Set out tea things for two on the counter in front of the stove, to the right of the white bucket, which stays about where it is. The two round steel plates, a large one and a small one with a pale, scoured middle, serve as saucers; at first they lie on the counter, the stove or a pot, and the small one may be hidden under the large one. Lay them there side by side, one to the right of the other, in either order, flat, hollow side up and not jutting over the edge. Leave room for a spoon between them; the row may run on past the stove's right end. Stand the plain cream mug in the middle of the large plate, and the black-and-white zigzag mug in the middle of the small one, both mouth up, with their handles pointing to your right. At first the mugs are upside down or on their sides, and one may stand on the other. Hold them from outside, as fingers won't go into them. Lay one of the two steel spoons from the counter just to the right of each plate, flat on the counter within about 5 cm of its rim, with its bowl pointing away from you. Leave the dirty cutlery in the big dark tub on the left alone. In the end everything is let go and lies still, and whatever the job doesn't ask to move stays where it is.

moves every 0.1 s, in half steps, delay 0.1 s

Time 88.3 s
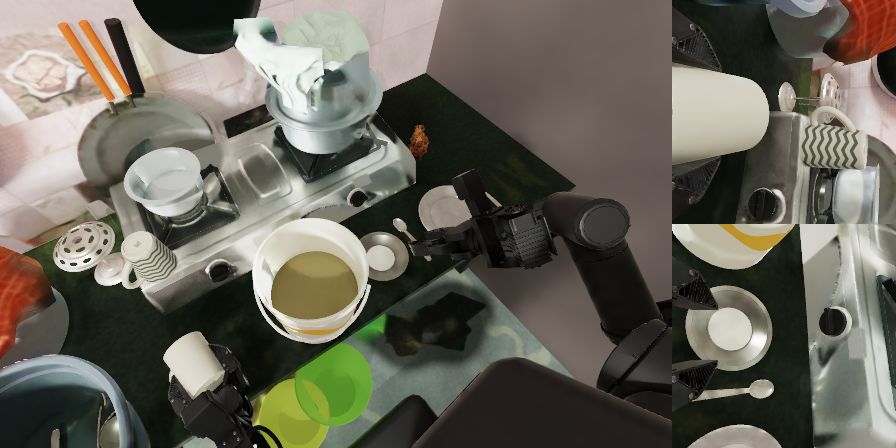C557 R547666346452579538581522555052e626639276 L435675287440534572575492566076e462646157

R440416473472496509523e541398594 L540410543519532490490
R437428478476494509517 L540410543518532492490
R429432478477494512526 L542408544518532492490
R425434478475496516519 L541406546519532490490
R419438477474496517528 L544410548519532490490
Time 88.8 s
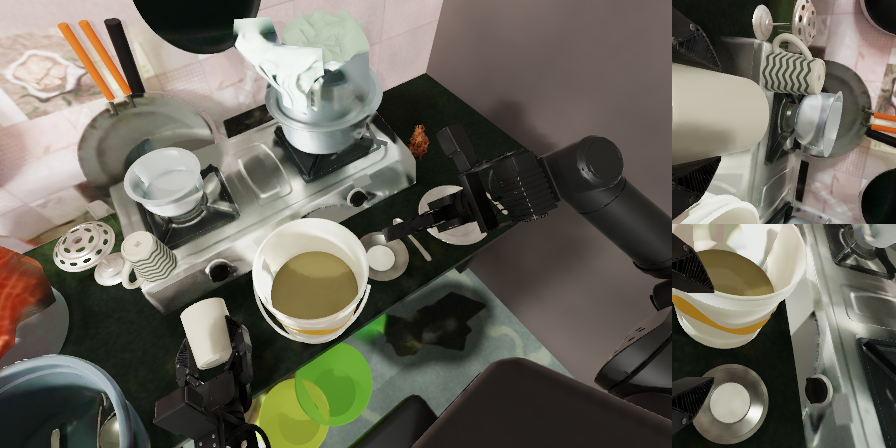C557 R529647338441579515574546549085e633619296 L448655298468526591589475539076e454642157

R417442476474496517520 L544412548518532492490e481504526
R415444475474494517517 L549418551521532491490e488512533
R415444475473494519509 L551420552522532490490
R427448479478496518500e459498536 L547440547518528492490
R435452481482496515500e460506530 L543452543516522493490
